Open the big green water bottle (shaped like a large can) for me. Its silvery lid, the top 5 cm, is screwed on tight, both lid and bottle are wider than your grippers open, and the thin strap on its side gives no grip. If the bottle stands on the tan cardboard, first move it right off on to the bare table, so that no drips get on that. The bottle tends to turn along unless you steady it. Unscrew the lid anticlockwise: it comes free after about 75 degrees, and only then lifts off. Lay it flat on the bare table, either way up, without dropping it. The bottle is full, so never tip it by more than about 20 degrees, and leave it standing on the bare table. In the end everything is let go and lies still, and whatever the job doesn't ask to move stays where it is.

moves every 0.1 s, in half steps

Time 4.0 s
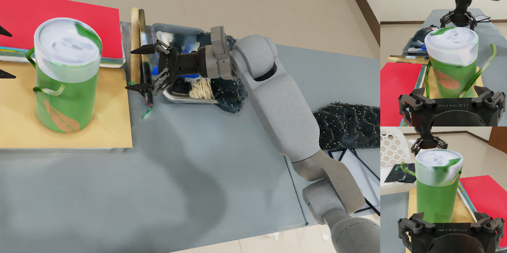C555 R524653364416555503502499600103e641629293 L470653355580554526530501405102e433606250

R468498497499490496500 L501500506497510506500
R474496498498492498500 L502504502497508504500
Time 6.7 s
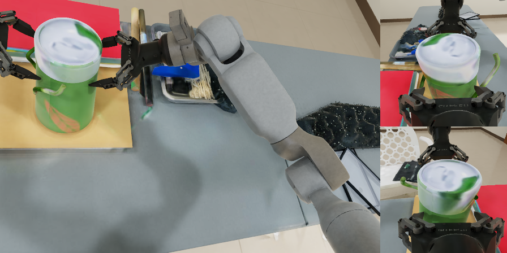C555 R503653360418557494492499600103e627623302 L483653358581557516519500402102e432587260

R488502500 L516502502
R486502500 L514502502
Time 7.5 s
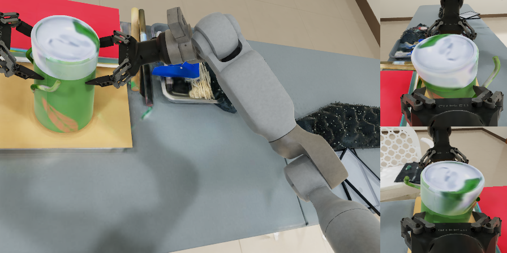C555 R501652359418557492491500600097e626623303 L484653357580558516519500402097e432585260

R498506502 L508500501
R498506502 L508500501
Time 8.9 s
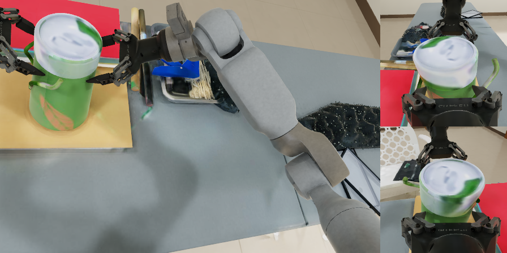C555 R502650360420560493493501600095e626621304 L484649358579559517521500402095e431583258

R504436484503500507490e529480506 L550444491503506494492
R522442475503502507490e551486495 L572452480503508494492
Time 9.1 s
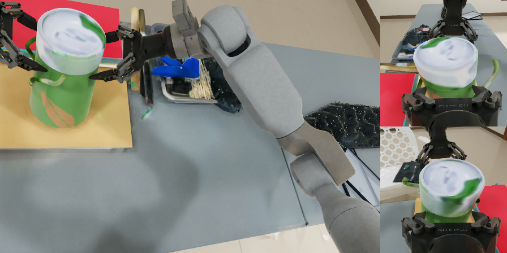C555 R503647359420559494494501600095e628620304 L485646358579559517522500402095e430581258

R538460463 L589468470503512494490e491480491
R540470457503500507490 L596476465503512496490e493484493
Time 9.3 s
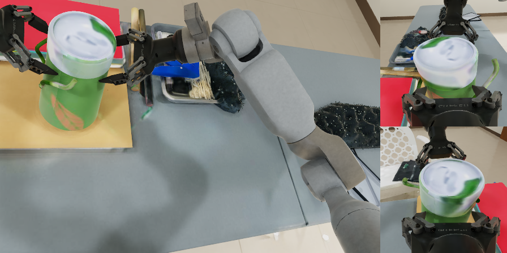C555 R508645358420560496495500600095e634620303 L490644356579559517521501402094e429580256

R545476450501502506490 L601482458501514496490
R545474450501502506490 L603482456501514494490
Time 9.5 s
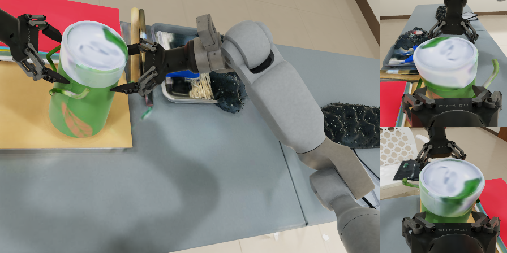C555 R517646353420560498498501600094e642621298 L498644352579560515518500402094e428579254

R524472461503500507490e549492481 L581478469501512492490
R526472461503498507490e553486479 L579480467501510494490
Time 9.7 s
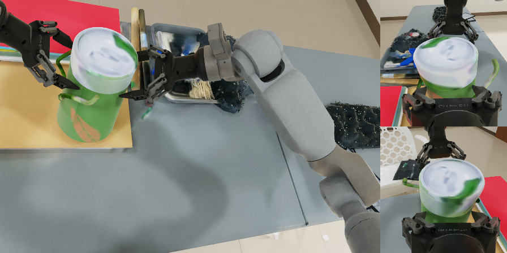C555 R520646351420560499499501600094e647621296 L502644350579560514517501401094e427579254

R539474455503498507490 L590480462501510494490
R534474458503498507490 L586480464501512494490
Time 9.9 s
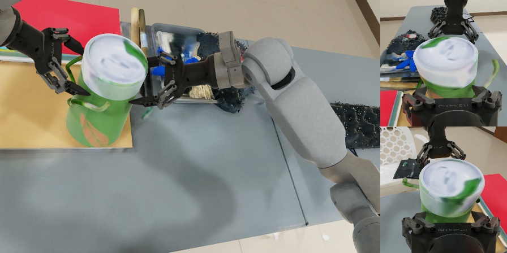C555 R526645349420560500501500600094e653620293 L508644348579560513516501401094e427579253

R532474458501500506490 L582482463501512494490
R539474455501500506490e564478463 L590482462501512494490
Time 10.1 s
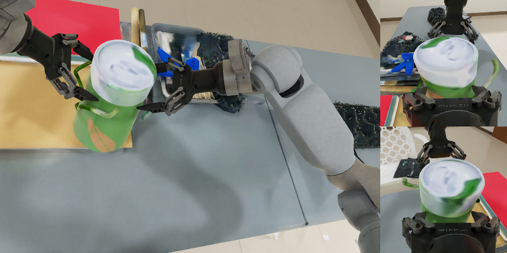C555 R532645346420560502503500600094e660619288 L514644345579560512514501401094e427579253

R541474455501500506504e566468465 L590482462501512494504
R544478462503498507500 L596484467501512494500
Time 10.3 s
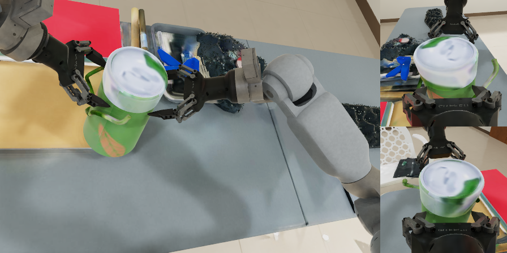C555 R538645343420560503504500600094e667616284 L520644343580560510512501401094e427579254

R549480465503498507500 L601486472499512494490
R549480469501500506500 L601486474499512494490e520520529
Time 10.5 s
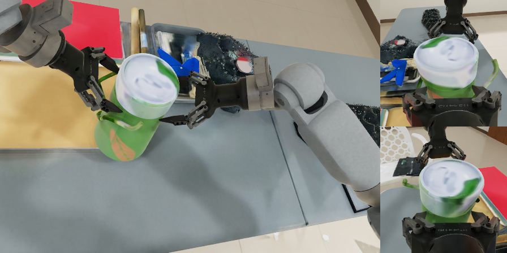C555 R546646341420560505506500600093e672613279 L527645342580560509510500401093e429580256

R547478470501500506500 L600484476501512494504e522522529
R548478474503500507500e554452459 L602484480501512494500
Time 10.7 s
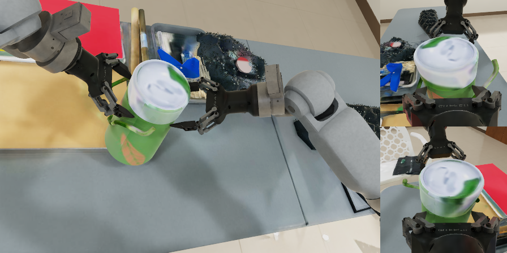C555 R551646340420560505507500600093e676612276 L532645341580560507509500400093e430582258

R544478478503500507500e550448463 L598482481501510494500
R544480476501498506500 L596484481501510494500
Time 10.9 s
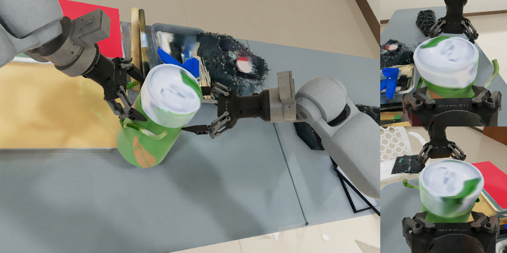C555 R559646339421560508509500600093e683605270 L541646340580560506507500400093e433583262

R548478474501498508500 L598482479501510494500
R542478476501498506500 L592480481501510492500
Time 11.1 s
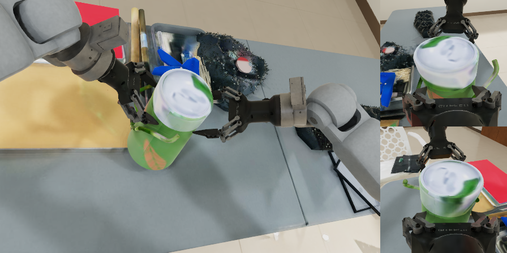C555 R566647339420560509511500599093e686600266 L548646340580560505506501400093e435584265

R540480475501500506500 L592482479501510492500e532522533
R544482476501500506500 L596482479501510494500e537524538
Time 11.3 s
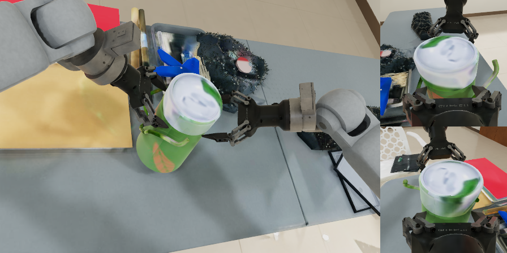C555 R573647337421560510512500599093e690596262 L554647339580560503504500400093e438586267

R536482477501498506500 L589480482501510494500
R523488479501498506500 L575488484501510494500
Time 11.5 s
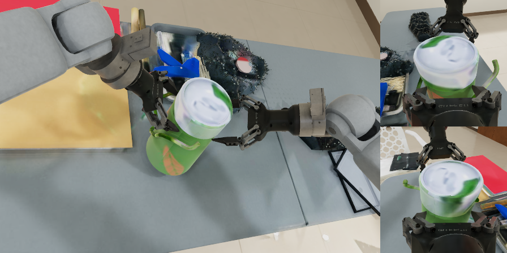C555 R578647337421560511513500599093e692591258 L560647338580560502502500400093e441587270

R517496480501498508500 L567494483501508494500
R513498482501498508500 L563498485501508494500
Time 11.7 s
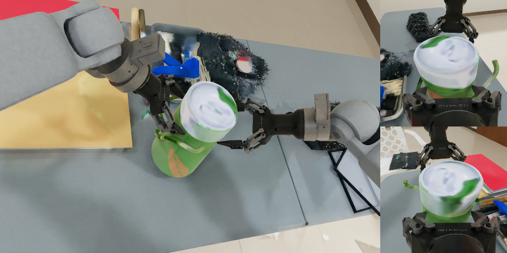C555 R582649336421560512514499599093e693589256 L563648338580560502502501400093e443588272

R505496482501496508500 L553496485499508494500
R494490485501496506500 L540488487499506494500
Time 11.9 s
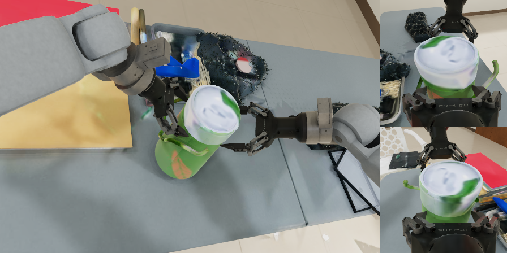C555 R585650336421560512514499599093e694587255 L566650338580560500500500400093e445589273

R484492486499496506500 L530492488501504494500
R478496487501496508500 L526494489501504494500
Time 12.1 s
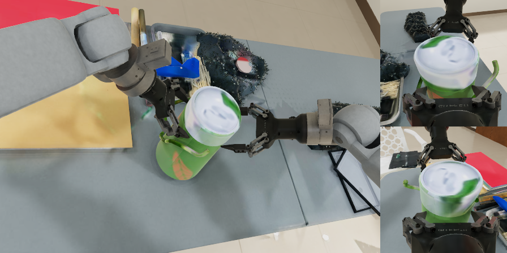C555 R585651335421560512514499599093e694586254 L567651337580560500500500400093e445590274

R477498489501496508500 L526498489501504494500
R475498488501496506500 L525496491501504494500
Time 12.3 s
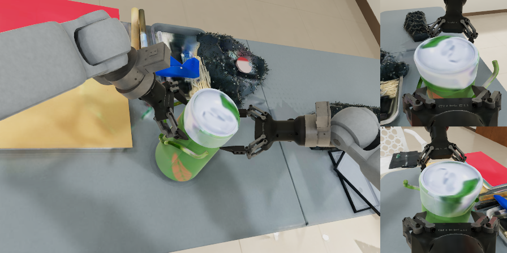C555 R586653335421560512514499599093e694587254 L567653337580560500500500400093e445590274

R475496490501496506500 L525496491501504494500
R473496490501496508500 L525496491501504494500
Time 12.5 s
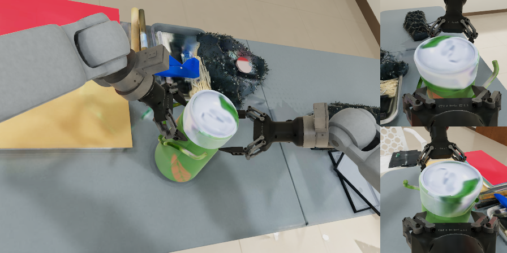C555 R586654335421560512514499599093e694587254 L567654337580560500500500400093e445591274

R473494490501496508500 L525492491501504494500
R473488490501496508500 L525486491501504494500
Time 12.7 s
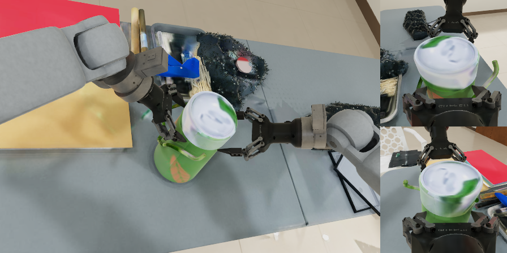C555 R586656335421560512514499599093e694588255 L567656337580560500500500400093e445592274

R473482492501496506500 L525482493501504494500
R475480492501496506500 L525480493503504494500
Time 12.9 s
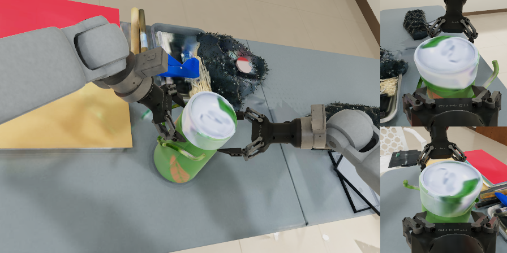C555 R586656335421560512514499599093e694588255 L567656337580560500500500400093e446592274

R475480490501496508500 L525480493503504494500
R473480490501496508500 L525478491501504494500e506508503
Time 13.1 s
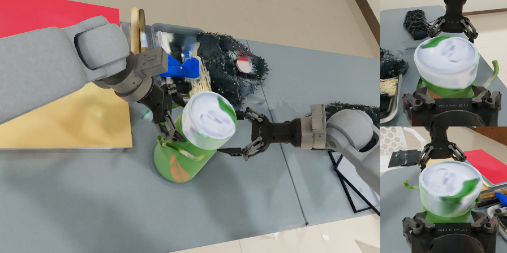C555 R586656335421560512515499599093e694588255 L567656337580560500500500400093e446592274

R473480490501496508500 L525478491501504494500e506508503
R473478490501496508500 L525478491501504492500
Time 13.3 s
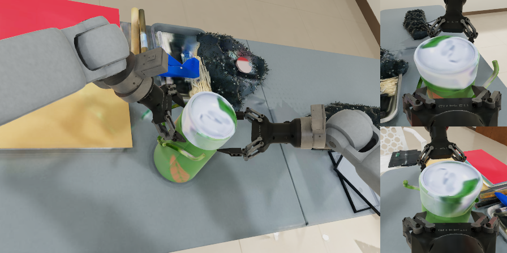C555 R586656335421560512515499599093e694588255 L567656337580560500500500400093e446593273

R473478490501496508500 L525478491501504492500
R473478490501496508500 L525476491501504494500
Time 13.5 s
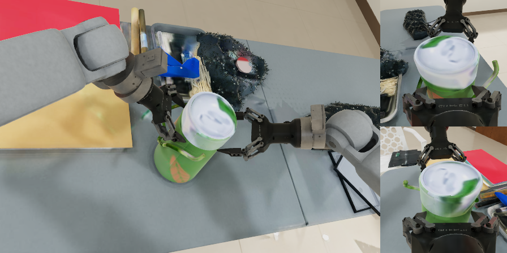C555 R586656335421560512515499599093e694588255 L567656337580560500500500400093e446593273

R473478490501496508500 L525476491501504494500
R473478490501496508500 L525476491501504494500
R473478490501496508500 L525476491501504494500
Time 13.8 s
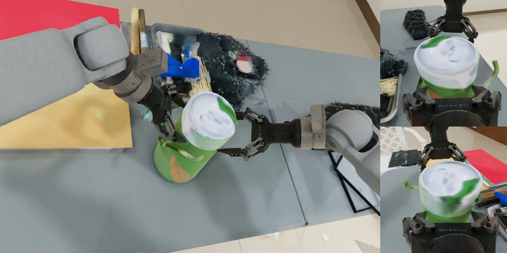C555 R586656335421560512515499599093e694588255 L567656337580560500500500400093e446593273

R486478496501496508514 L512476498501504494514
R498478500501496508510 L500476502501504494509
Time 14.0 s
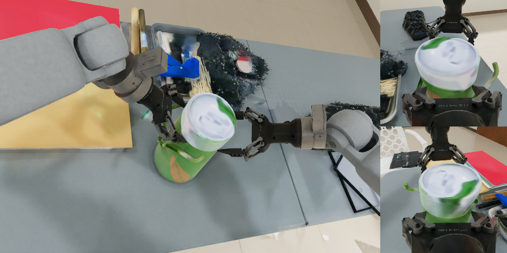C555 R585655335420559511513500599097e694588255 L567655337581559499499500400097e446593273

R518484505501486504507 L482470510503512494507
R535496511502482500500 L465474517502514498500
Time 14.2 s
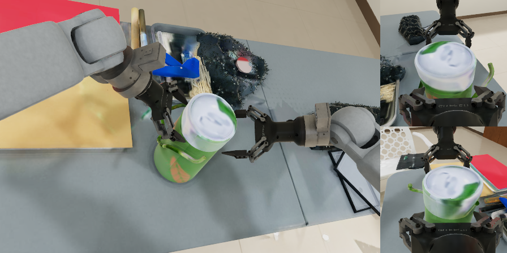C555 R587654334418558505506500600101e693589256 L566652337582557495493501400101e446592274

R534502519502488500500 L465484521500510500500
R522504519500482500500 L479486519500514500500
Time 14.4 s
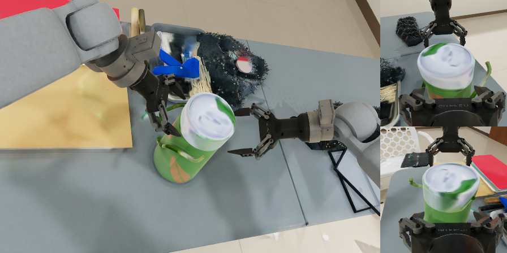C555 R590654335418558501500499600101e692592258 L563650338582557491488501401102e447590276

R512506518500478500500 L487486518500518500500
R505502525500482502500 L491484521500516500500
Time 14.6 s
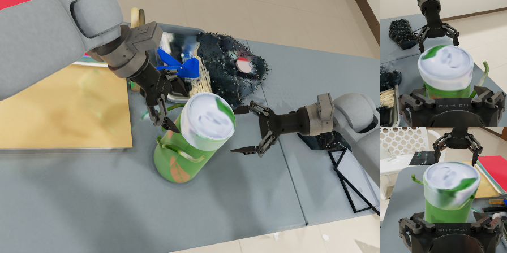C555 R591655336419558494492500600101e690596261 L563648339581557485481501402102e450589278

R504502517500490502500 L490494517500508502500
R500502516502490502500 L492496515500506502500
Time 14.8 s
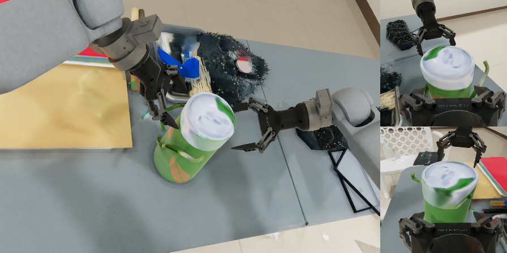C555 R591655338419557490488499599101e688599264 L562647340580557482478501402102e453588280

R501504510500486500500 L497494510500510502500
R498502514500486500500 L498492512500510500500
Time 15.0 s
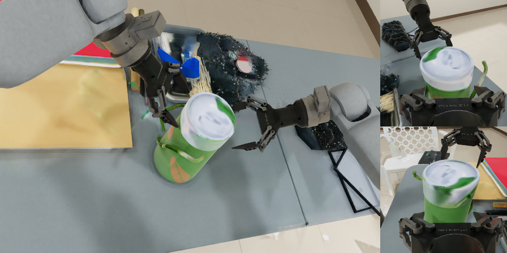C555 R591655338419557486482500598101e685601267 L562646341579557479474501404102e455588282

R500502516500486500500 L496490514500510500500
R500504514500488500500 L494492513500510502500
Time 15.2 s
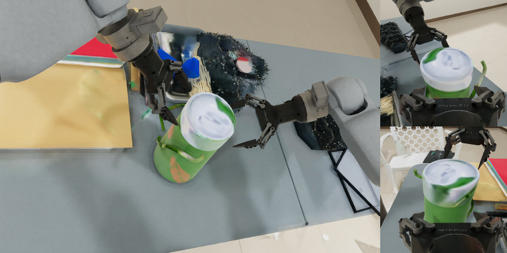C555 R591656339420558481477500597101e683603271 L562645341578557476470501405102e458587284

R499502510e493492519 L496494512
R499500504e503486508 L495500507
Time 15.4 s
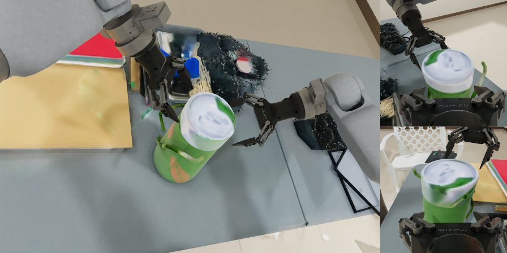C555 R591656340420557480475500597101e682603273 L563644342578557475468501405102e460586285

L493504503
L496504501
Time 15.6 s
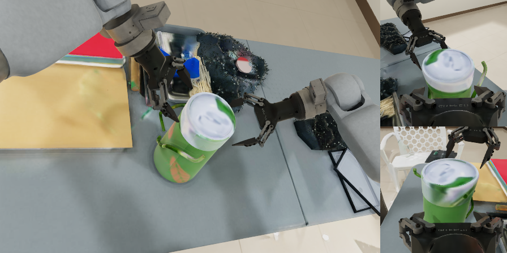C555 R591656340421557480476500597101e682602273 L562644342578557475468501405102e460586285

L496504501
L496504501
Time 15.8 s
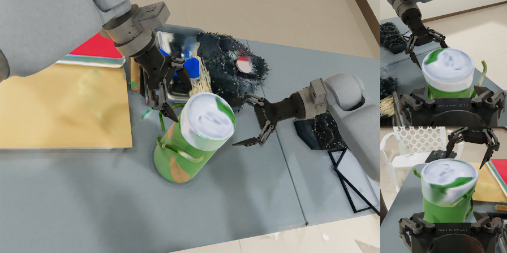C555 R591656340421558480476500597101e683602273 L562645342578558475468501405102e460586285

hold
hold
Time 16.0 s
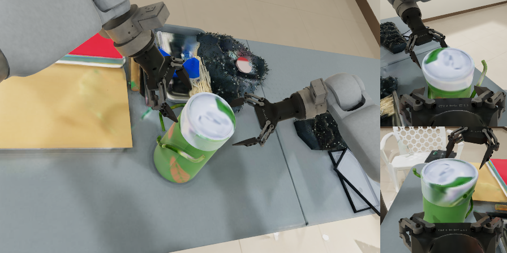C555 R591656340421558480476500597101e683602273 L562645342578558475468501405102e460586285

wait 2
R482500499 L507500495498498498500
R460504496 L518502490
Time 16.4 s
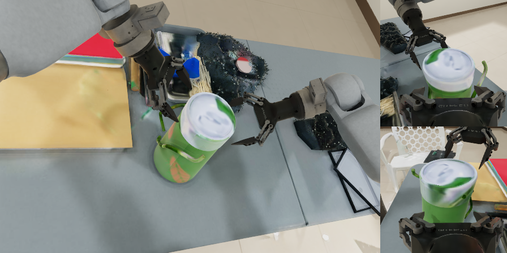C555 R589656341420558481477500597101e682602273 L563645342578557475469501405102e459587285

R457506492 L522506487
R465506489 L524506487
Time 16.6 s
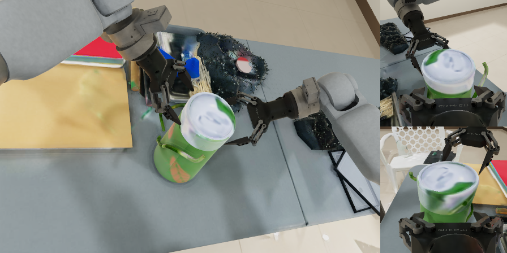C555 R585657340420557481476499597101e682603274 L564645341579557475470501405102e459587285

R481506493500500502485e501490506 L520506491500500500488
R487506494500498502485e503486507 L513506492500500500488e501488504
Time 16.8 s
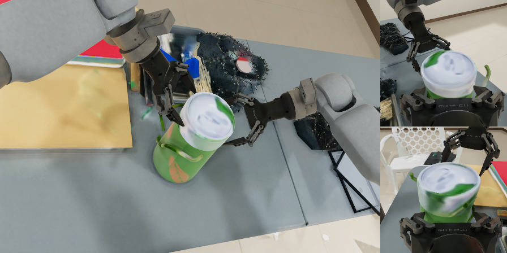C555 R584657339420557480476500597096e682602274 L566646341579557475470500405097e459587285

R490508497502500498488 L508506487500484500491e465488479
R490508503502504498494 L506506485500468500500
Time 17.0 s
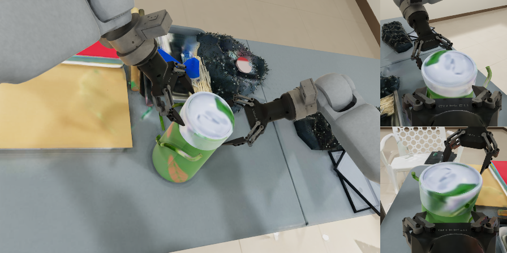C555 R584657339420557481476499597093e682601274 L564646341580557483479500402094e454585282

R490508501500504500494 L512506473500462500500
R490508501500504500494 L519506464500464500500
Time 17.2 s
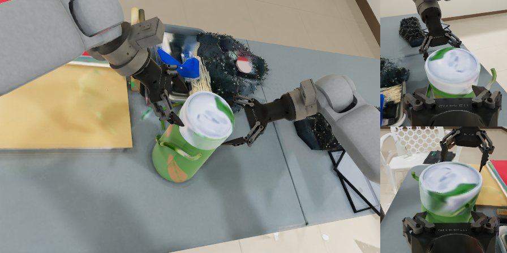C555 R584657339420557481477499597093e683601274 L563646342581558493491500400094e448586277

R490506499500504500504 L522498457500468498506
R492504499 L522490459501468496500
